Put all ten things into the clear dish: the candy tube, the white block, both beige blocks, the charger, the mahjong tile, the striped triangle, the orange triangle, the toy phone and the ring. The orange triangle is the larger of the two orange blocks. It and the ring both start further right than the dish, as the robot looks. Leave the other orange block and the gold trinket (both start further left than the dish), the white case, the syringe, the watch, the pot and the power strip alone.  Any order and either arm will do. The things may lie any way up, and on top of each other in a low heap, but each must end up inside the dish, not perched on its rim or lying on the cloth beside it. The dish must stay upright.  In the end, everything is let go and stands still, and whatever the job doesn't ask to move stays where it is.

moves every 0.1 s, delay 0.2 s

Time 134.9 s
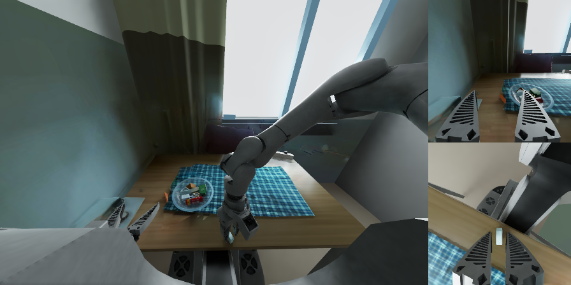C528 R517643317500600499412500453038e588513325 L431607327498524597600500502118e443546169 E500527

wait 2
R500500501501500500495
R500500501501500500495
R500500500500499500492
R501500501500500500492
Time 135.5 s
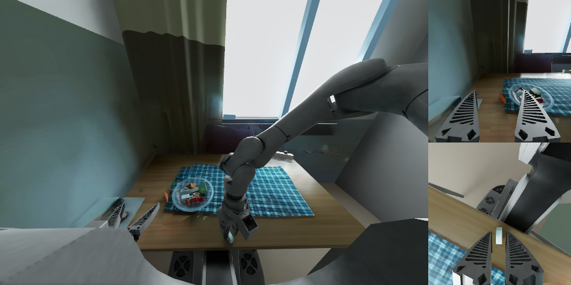C528 R517643317500600500412500453033e588513325 L431607327498524597600500502118e443546169 E500527

R501500500500500500492
R500499500500500500492
R500499500500500500492
R500499500500500500492
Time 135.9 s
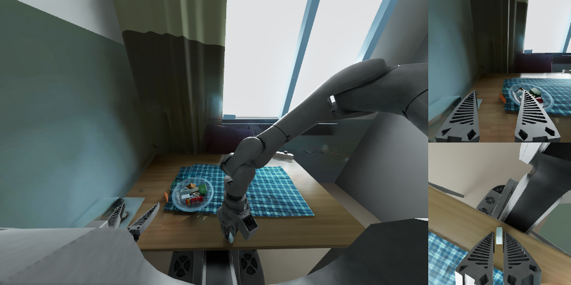C528 R517643317500600500412500453021e588513325 L431607327498524597600500502118e443546169 E500527

R500499500500500500492
R500499500500500500493
R500499500500500500495
R500500500500500500495
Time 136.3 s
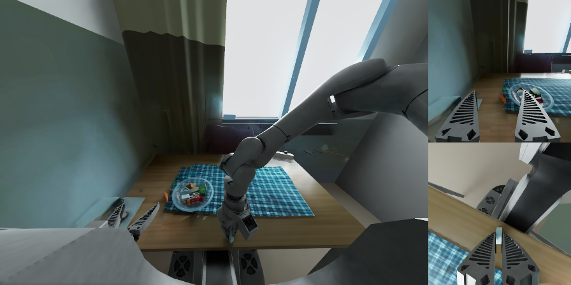C528 R517643317500600500412500453015e588513325 L431607327498524597600500502118e443546169 E500527

R500491500500500500506
R500482500
R500472500
R501467500
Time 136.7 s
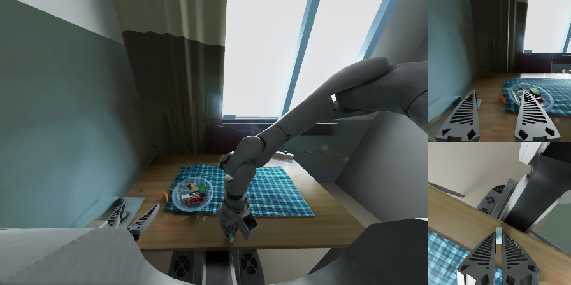C528 R517640317500600500412500453015e589511325 L431607327498524597600500502118e443546169 E500527

R501479501
R501492501
hold
hold
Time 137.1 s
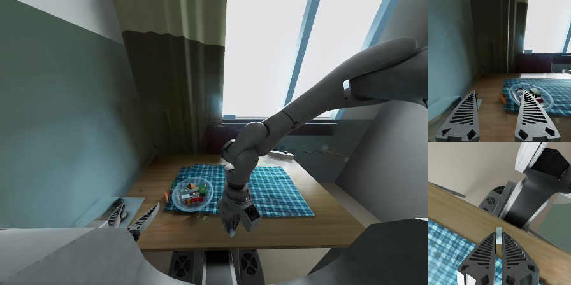C528 R517632318500600500412500453015e590506323 L431607327498524597600500502118e443546169 E500527

hold
R497495504500503500500
R492490510500507500500
R484484524500517501500
R478480534501525502500
R475485541502531502500
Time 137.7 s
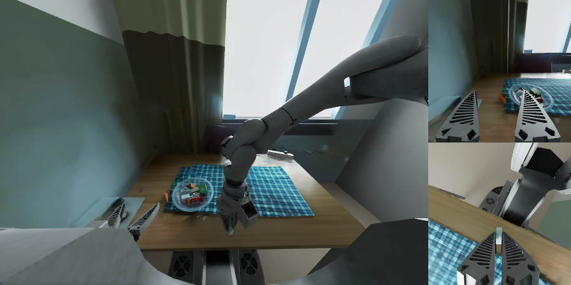C528 R513628320499600499407499464015e589505324 L431607327498524597600500502118e443546169 E500527

R474492541501534502500
R476499538500535502500
R477502535500535502500
R478503533501534502500
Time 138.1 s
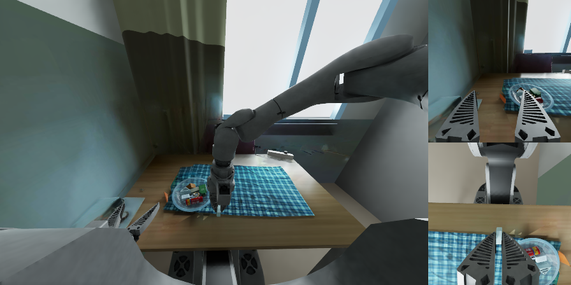C528 R503623336496600501401496509015e585506325 L431607327498524597600500502118e443546169 E500527

R479503533501534501500
R478503533500535502500
R478503533500535502500
R478504534500535502500
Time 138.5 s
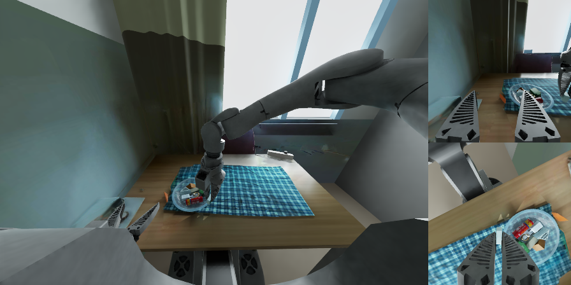C528 R493623349494600503417493555015e576512328 L431607327498524597600500502118e443546169 E500527

R476504534500535502500
R474505538500535501500
R472506541500534501500
R472511537500526501500
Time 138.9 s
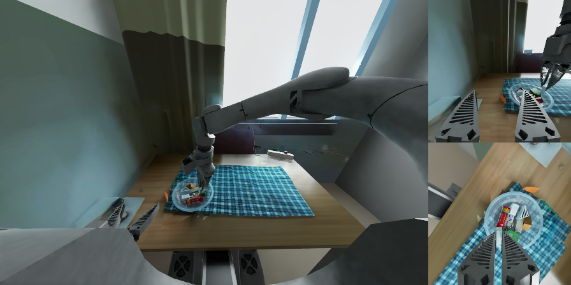C528 R483623364493600507453491588015e563520330 L431607327498524597600500502118e443546169 E500527

R475517532499518501500
R484524516499508500500
R491528505
R498526500
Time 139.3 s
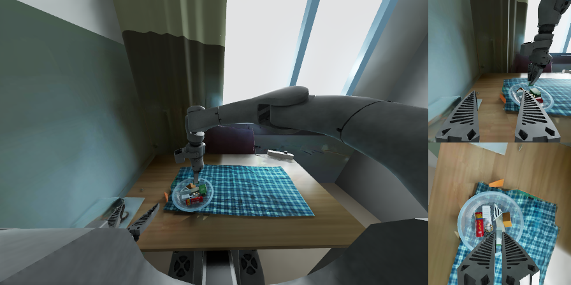C528 R473628377493599508479490597015e547529328 L431607327498524597600500502118e443546169 E500527

R500521501
R501515501
R501512501
R501509502
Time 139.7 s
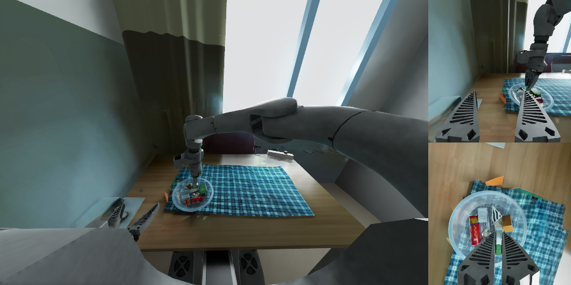C528 R472636376493599508479491597015e544534327 L431607327498524597600500502118e443546169 E500527

R501507502
R501504502
R501503502e500507499
R501502502e501506499
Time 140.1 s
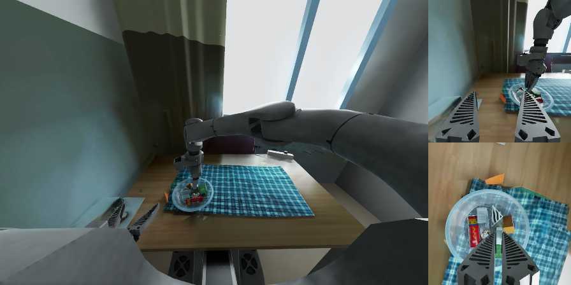C528 R472638376493599508479491597015e544536327 L431607327498524597600500502118e443546169 E500527

R502503499
R503501501
R503501501
R502501501
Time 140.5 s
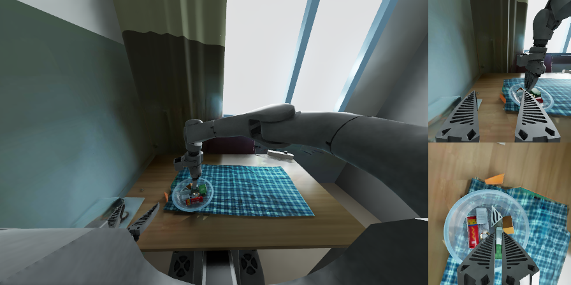C528 R472638377493599508478491597015e543537326 L431607327498524597600500502118e443546169 E500527

R502501501
R502501501
R502501501
R502501501
R502501501
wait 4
R500500500500500500514
R500500500500500500512
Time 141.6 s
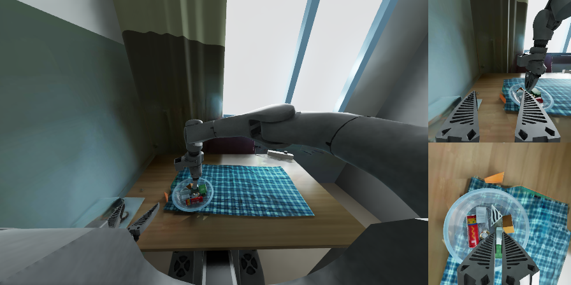C528 R473638377494599508479490597015e544537326 L431607327498524597600500502118e443546169 E500527

R500500500500500500508
hold
hold
hold
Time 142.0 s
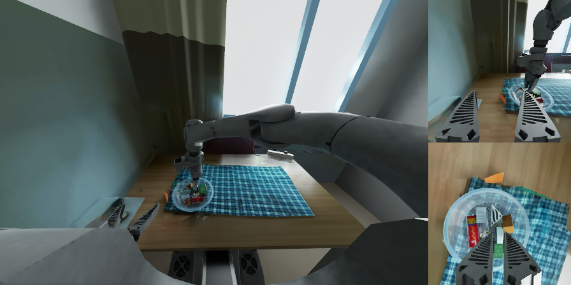C528 R473638377494599508479490597025e544536327 L431607327498524597600500502118e443546169 E500527

R500491500
R500483500
R510469500
R519461498
R535467497
R546477495
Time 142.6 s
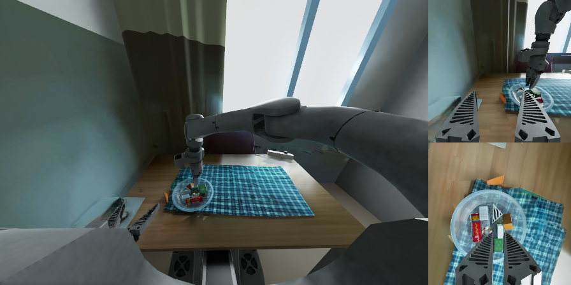C528 R476629376494599508478490597025e550532328 L431607327498524597600500502118e443546169 E500527

R541487497
R531491498
R516495498
R506498499
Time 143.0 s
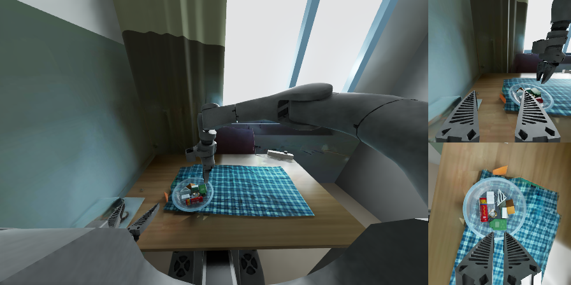C528 R491623375494599509478490597025e563525330 L431607327498524597600500502118e443546169 E500527

hold
hold
hold
hold
hold
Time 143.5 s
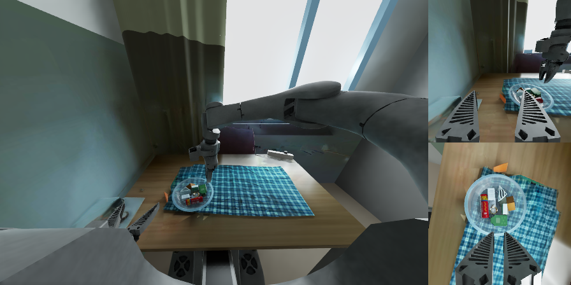C528 R492622375494599509478490597025e566524330 L431607327498524597600500502118e443546169 E500527

hold
hold
hold
hold
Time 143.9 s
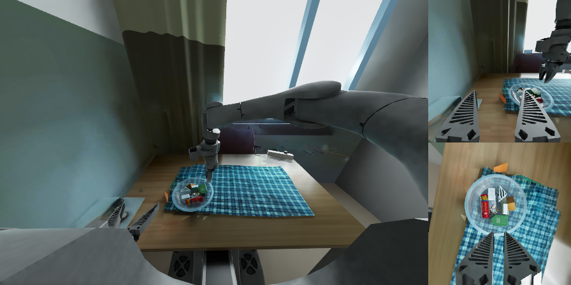C528 R492622375494599508479490597025e566524330 L431607327498524597600500502118e443546169 E500527

hold
hold
hold
hold
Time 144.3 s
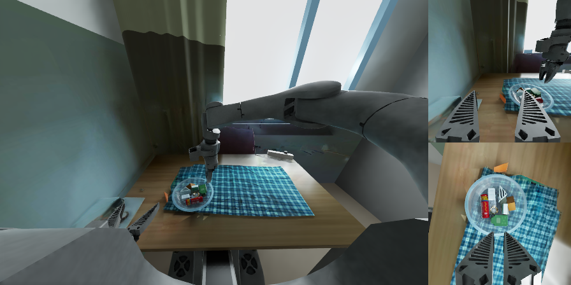C528 R492622375494599508479490597025e566524330 L431607327498524597600500502118e443546169 E500527

hold
hold
hold
hold
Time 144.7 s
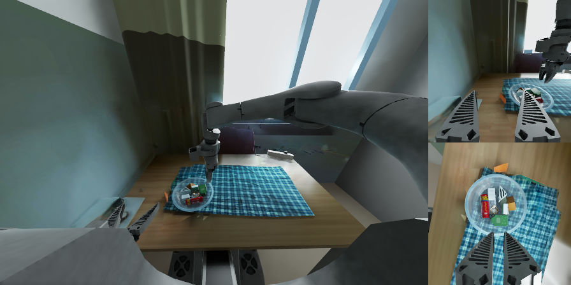C528 R492622375494599508479490597025e566524330 L431607327498524597600500502118e443546169 E500527

done
